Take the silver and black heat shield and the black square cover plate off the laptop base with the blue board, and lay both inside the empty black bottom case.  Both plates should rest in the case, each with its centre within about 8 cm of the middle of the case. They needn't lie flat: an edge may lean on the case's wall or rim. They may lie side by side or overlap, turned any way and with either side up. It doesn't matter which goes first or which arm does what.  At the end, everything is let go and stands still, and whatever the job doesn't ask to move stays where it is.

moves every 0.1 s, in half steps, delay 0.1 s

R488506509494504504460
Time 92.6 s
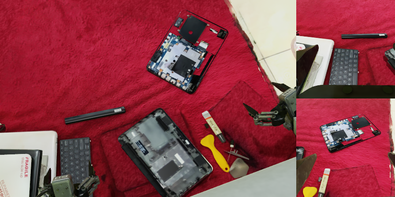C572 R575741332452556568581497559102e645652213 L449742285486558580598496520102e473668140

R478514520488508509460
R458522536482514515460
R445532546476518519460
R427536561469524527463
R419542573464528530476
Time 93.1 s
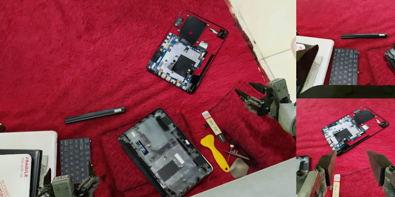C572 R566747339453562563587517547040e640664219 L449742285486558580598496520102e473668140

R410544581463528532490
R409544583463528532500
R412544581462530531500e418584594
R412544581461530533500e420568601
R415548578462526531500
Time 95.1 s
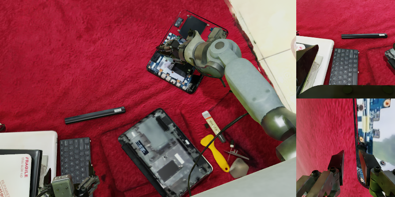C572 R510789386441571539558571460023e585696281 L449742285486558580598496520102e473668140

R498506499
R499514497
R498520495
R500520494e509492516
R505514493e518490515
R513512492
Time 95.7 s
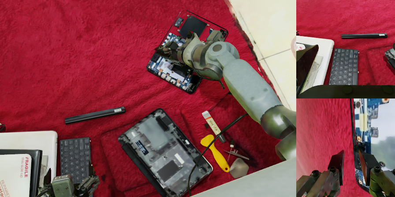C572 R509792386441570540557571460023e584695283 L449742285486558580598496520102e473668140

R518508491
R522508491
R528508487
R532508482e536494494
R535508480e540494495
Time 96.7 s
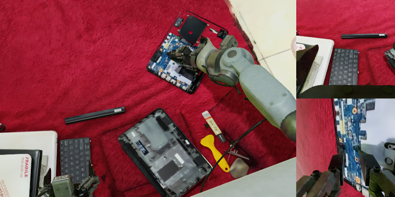C572 R520792381441570540558571461022e597694280 L449742285486558580598496520102e473668140

R533508480e536490496
R535508480e537488496
R533510480
R526510480
R521496484
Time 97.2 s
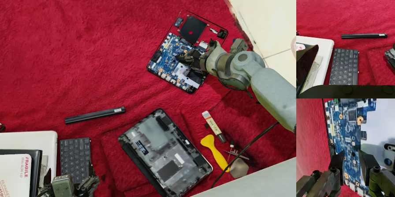C572 R526792379441570540558571461022e603692278 L449742285486558580598496520102e473668140

R517482487
R529472485503500503500
R540468482506500508500e559478478
R571486468509504512500e568474469
R584498460512504515500
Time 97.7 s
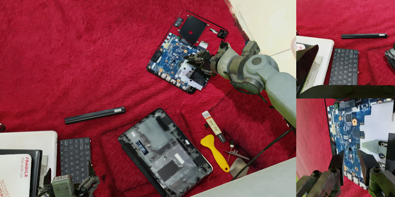C572 R535786376438566543554575463022e613689273 L449742285486558580598496520102e473668140

R593512448509504516500
R600512452509504516500
R595518459507504511500
R587526463504504506500
R559524472
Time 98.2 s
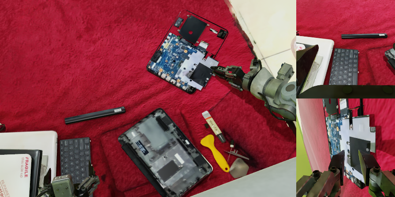C572 R556786366431552551542586469022e625685265 L449742285486558580598496520102e473668140

R543526479
R519514488e507492511
R508508494e507492511
hold
hold
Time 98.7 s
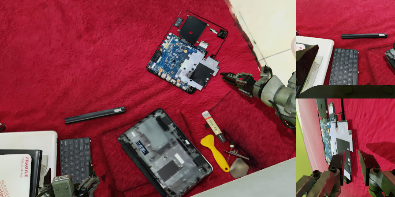C572 R563790363431551551541586469022e626683265 L449742285486558580598496520102e473668140

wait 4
R492508506
R484516509
R475520510
R475522510
R477516511
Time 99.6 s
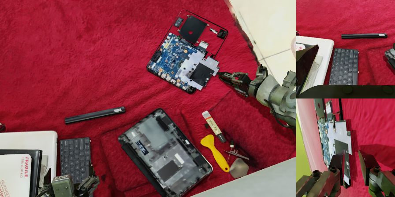C572 R560793365431551552541586469022e622685267 L449742285486558580598496520102e473668140

R479512512
R483506513
R483502513
R483502511
R482502509e494498517
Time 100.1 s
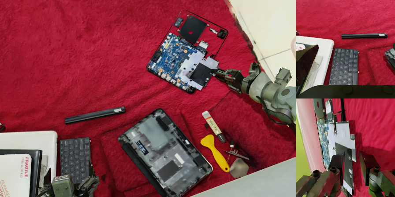C572 R555795368432551552541586469022e618688270 L449742285486558580598496520102e473668140

R485494507502500505500e497496514
R488488504506500508500
R494484504506502506500
R491480501504500506500
R489474500505498504500
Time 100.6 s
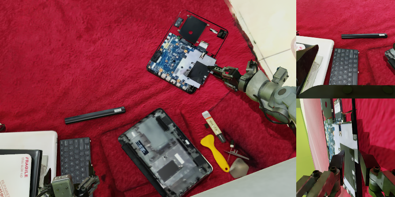C572 R552792370430546554537589472022e617688272 L449742285486558580598496520102e473668140

R494472504506498502500
R495484502
R497494501
hold
hold
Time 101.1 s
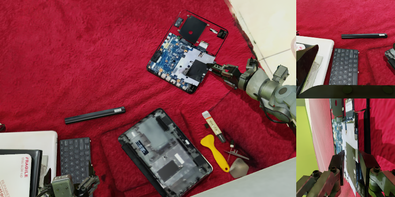C572 R551788371428544554536590475022e619687271 L449742285486558580598496520102e473668140

R497496501501500498492
R495492502503500499492
R493490502503500499487
R496492501503500499489
R492484504499500496491
R492480506496500492495
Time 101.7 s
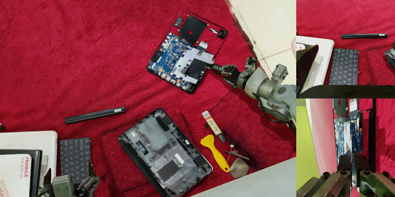C572 R550786371429544555538590476005e620686271 L449742285486558580598496520102e473668140

R488462504496498492500
R489452502496498492500
R492452499
R492454499
R495476496
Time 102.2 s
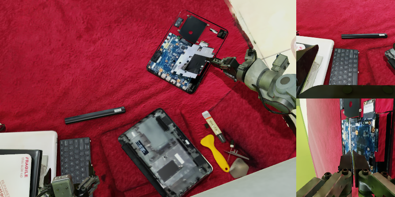C572 R548777373432550554543587474003e627681269 L449742285486558580598496520102e473668140

R498492499
hold
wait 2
R494492487
R488484474
R476472447
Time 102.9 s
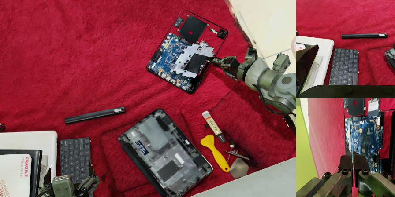C572 R548774371432550554543587474003e630679267 L449742285486558580598496520102e473668140

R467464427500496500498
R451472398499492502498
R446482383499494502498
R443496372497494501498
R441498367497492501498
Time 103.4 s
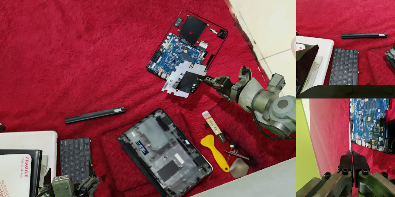C572 R539768350431550552544587476003e637675256 L449742285486558580598496520102e473668140

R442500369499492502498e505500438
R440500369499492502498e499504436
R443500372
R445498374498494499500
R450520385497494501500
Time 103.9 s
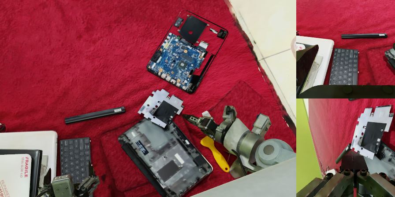C572 R525768319428550549545587478000e638675243 L449742285486558580598496520102e473668140

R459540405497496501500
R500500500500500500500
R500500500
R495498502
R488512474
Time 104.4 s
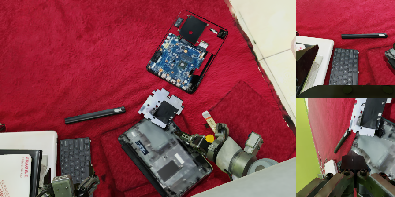C572 R521770310427549549545587480000e637676239 L449742285486558580598496520102e473668140

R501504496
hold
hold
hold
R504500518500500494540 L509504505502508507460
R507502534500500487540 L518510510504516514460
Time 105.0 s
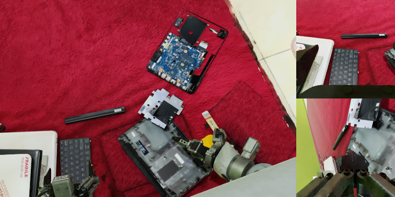C572 R519772306428550547546586478004e636677238 L449742285486557581598498519097e472668140

R508496560502502484540 L528520516505524523460
R510498574501504479540 L536524519505530529460e444510514
R516496599502506471540 L544530524507536534462e436516520
R519498615502506465537 L549532528509542539475
R516492629504506463522 L552538527508542539489
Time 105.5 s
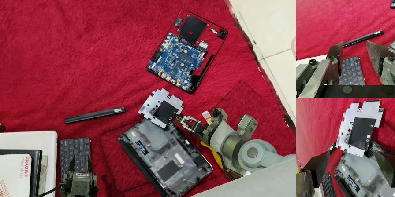C572 R523775320440564548561576476068e635678244 L456745290492550586598520497034e462670142

R514494630503506463510 L549536528508542539500
R515496626503506463500e439542563 L549534530509542541500
R517500625503504463500e430540566 L549534530509542541500
R519502626501506462500 L549534528509544541500
R522500631501508460500 L547532529509544541500
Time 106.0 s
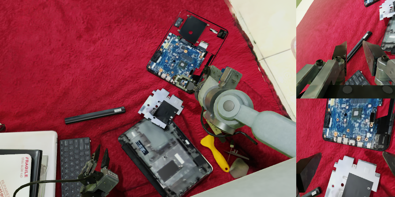C572 R530776354472581551584547473090e620688263 L471754298511543590571559463023e449677153

R519502627501506460500 L547532529509542541500
R519504626501506462500 L549532530509542539500
R524506625501506460500 L549534530509542539500
R524508623501506460500 L547534529509542541500
R523522610499506468500 L549532530509544541500
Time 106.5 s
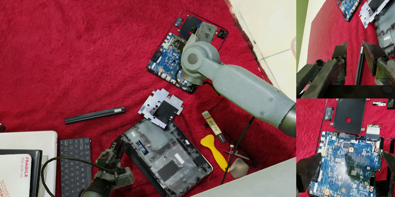C572 R536777386505585553594515468090e597690286 L484762305530543585525583450023e440684167

R524536600499506474500e391476570 L547530529509544541500
R527552580500504483500 L549544534508538539500
R522560557498502493500 L557558537507534534500
R525550537498502495500 L556566533504522518500
R523536525 L546568527499510508500
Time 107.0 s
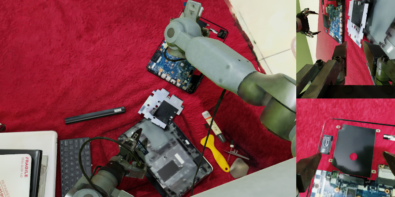C572 R539787407518583553594501466090e574685301 L498774313542549576479587456023e436690183

R511518512 L530558517
R508506503 L521542514
L506522506
L502508501
hold
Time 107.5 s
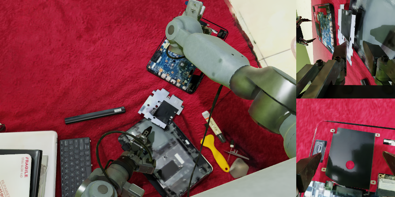C572 R541790410520583552594500465090e568682304 L504784317543551575475586455023e442695192

hold
L502506511502502501500
L505510521502504501500
L505514527500506500500
L505514529500506500500
L505514529500506500500
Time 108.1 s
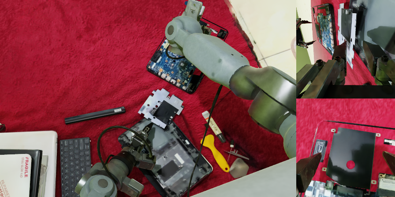C572 R541790410520583552594500465090e568682304 L505786321545551574474586457023e443697196

L508514526
L507512522
L511508517
L512504515
L512502515
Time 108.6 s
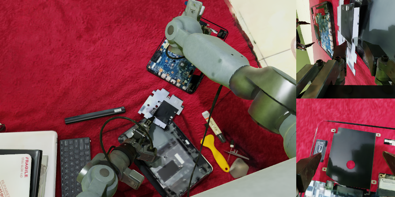C572 R541790410520583552594500465090e568682304 L506789326546551573473586457023e445698202

L511500512503502499500
L509496512504502495500
L507490509505500493500
L506486508503498492500
L504490506
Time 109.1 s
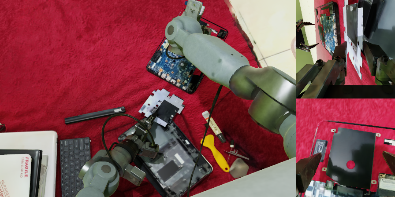C572 R541790410520583552594500465090e568682304 L509787329549547574476588460023e446699205

L501496504
hold
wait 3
L501494503501500498492
L502492505499500496492
L504488508494500498486
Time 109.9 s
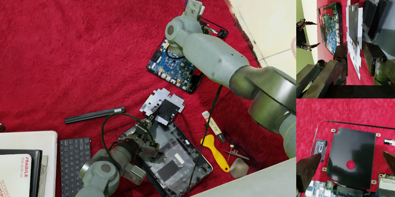C572 R541790410520583552594500465090e568682304 L509786330549546574478589460019e447699205

L502486511494498500488
L504462512495500502490
L502448507494500504494
L502444505
L504452501
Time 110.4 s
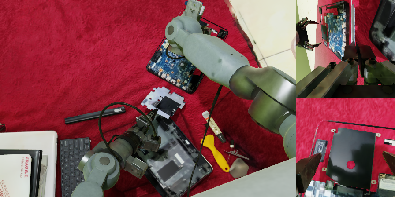C572 R541790410520583552594500465090e568682304 L510779332548550572477586455003e445698204

L501476498
L499492497
L497502497
L497504497
L497502497
L497502497
hold
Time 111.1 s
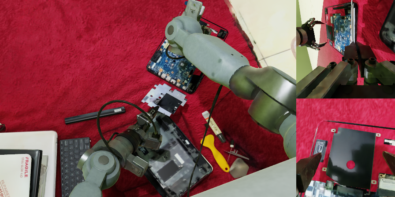C572 R541790410520583552594500465090e568682304 L510774332549550572477586455003e443698202

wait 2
L500494489500502500497
L501486479500506500497
L505478457500512500497
L505470443500516500497
L508480422500522500497
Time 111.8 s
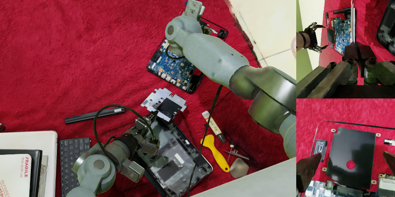C572 R541790410520583552594500465090e568682304 L510771326552550569475586456003e439695198

L512490411501526498497
L512500405500526500497
L511504404500526500497
L512502405499526497497
L509506403498526499497
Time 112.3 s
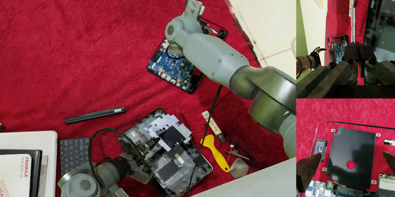C572 R541790410520583552594500465090e568682304 L511770304566550556466586463003e429688191

L509524420500520500497
L509540438500516500497
L503554461495510502497
L496558482494502504497
L493548495495500507497
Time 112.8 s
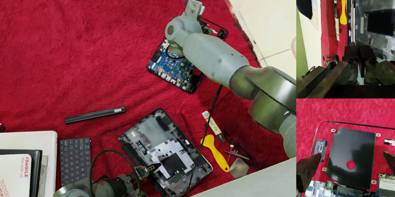C572 R541790410520583552594500465090e568682304 L512778288573552545460585467003e425685189

L491544488492502510497e496502518
L486546485492502512497e492500516
L484548484492502512496
L486536485492500510495
L491522488494500506494
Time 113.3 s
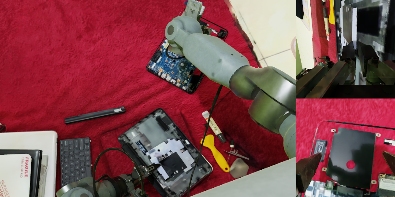C572 R541790410520583552594500465090e568682304 L511785288570556544456582464007e425687192

L493516489497500503495
L493516489497502503495
L493516489
L493514489
L495514490
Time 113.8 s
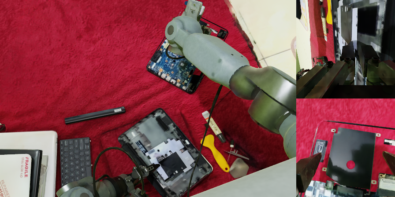C572 R541790410520583552594500465090e568682304 L511785288570557543456582463008e425687192

L497512490
L498508493
L499504497
hold
hold
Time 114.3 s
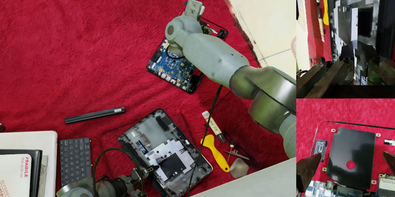C572 R541790410520583552594500465090e568682304 L510787287569559542455581462009e425686192

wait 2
L491492495500500500519
L484484490500500500519
L486458493503498497514
L490436503506498496500
L489414507506498494500
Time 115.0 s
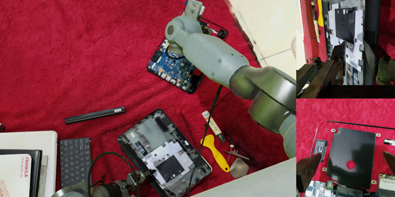C572 R541790410520583552594500465090e568682304 L506787282568562540452579461026e423684190

L494394511505498493500
L469396504505500493500
L442404496506500494500e437424480
L415426489506498496500e436416484
L412436486506500496500
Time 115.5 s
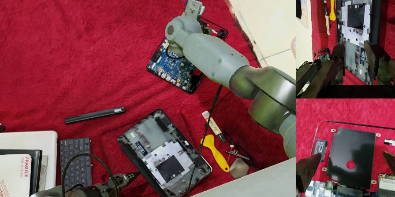C572 R541790410520583552594500465090e568682304 L492768278568561541452579461026e410669183

L424448488504500495500
L434454494504498495500
L460462501504498495500
L473470503506498496500
L497474509506498494500
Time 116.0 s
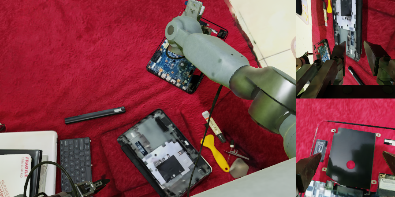C572 R541790410520583552594500465090e568682304 L473761273568561541452579461026e401653181

L504480512504500495500
L511480517504500495500
L510478519506498496500
L510478519506498496500
L512480515504500495500
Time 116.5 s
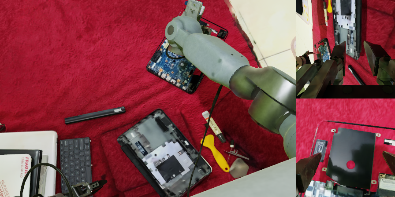C572 R541790410520583552594500465090e568682304 L472761272568561541452579461026e400652181

L507486509
L506490508
L504494506
L501496504
L501498503
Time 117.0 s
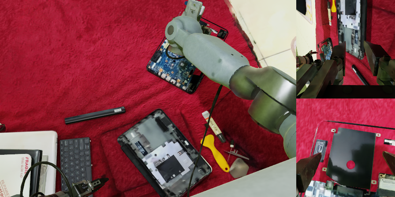C572 R541790410520583552594500465090e567682304 L473759273569560542454580462026e400652181

hold
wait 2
R502512501
R502526501502502501500
R504528499
R507524498
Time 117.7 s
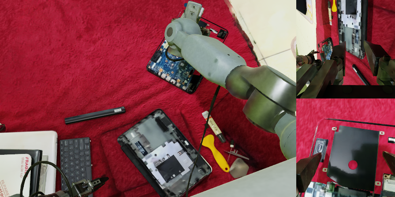C572 R540792410519583553594501465090e565682304 L473758274569559542454580462026e400652181

R508512501
R508504501
hold
hold
hold
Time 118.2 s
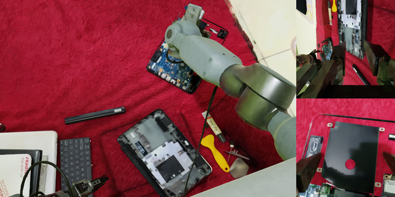C572 R541796410520583553593500464090e560680305 L473758274569559542454580462026e400652181

hold
R499498502500500500492
R500500500500500500492
R500500500500500500484
R498502499500500500484
R499502497500500500484
R499504496498500499484
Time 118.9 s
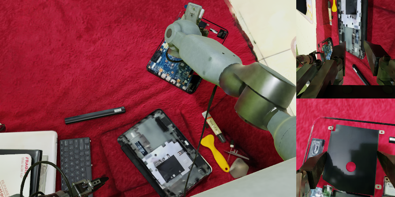C572 R541795411520582553593500464073e561680305 L473758274569559542454580462026e400652181

R499496496498500499492
R501488496499500502492
R500472500501500503492
R499458504
R490458505
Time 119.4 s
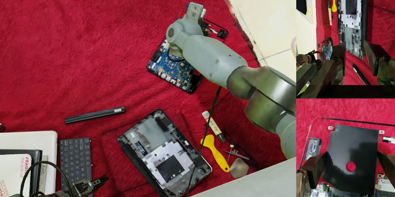C572 R543793409521583552593499464073e566682304 L473758274569559542454580462026e400652181

R489464507
R494480504
R499490504
hold
R503498503
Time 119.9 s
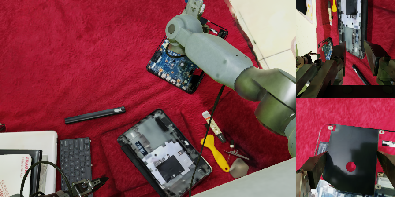C572 R541787409519583553594501465073e572683303 L473758274569559542454580462026e400652181

R503498503
R503498503
R501498503
R501498503
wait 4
R496492488
R492488476
R479480450
R473472431
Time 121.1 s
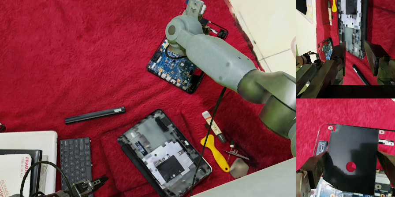C572 R541784406521582553593500464073e575685300 L473758274569559542454580462026e400652181

R460472409
R451474393
R449488380
R450496378
R453502375
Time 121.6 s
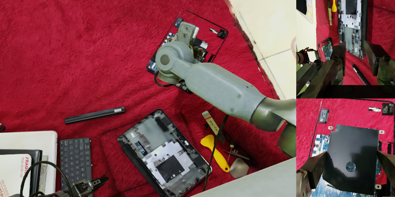C572 R533779382521582553593500463073e585692288 L473758274569559542454580462026e400652181

R452502377
R450502376
R453502375
R454504373
R454504373
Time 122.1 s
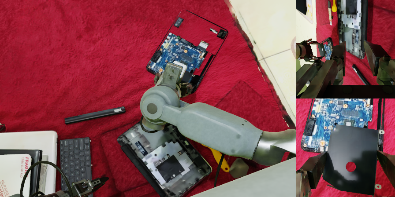C572 R523779352521582553593500463073e587698273 L473758274569559542454580462026e400652181

R454504373
R455502374
R455502374
R455502374e472514422
R460518384e470512422
